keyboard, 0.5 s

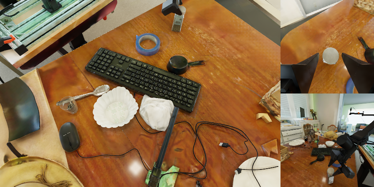R 157 507 650, 63 77 -7, -12 0 -99, 58. Camera 621, -1 89 45, 100 1 0

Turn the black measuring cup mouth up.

> a1 r25 z15
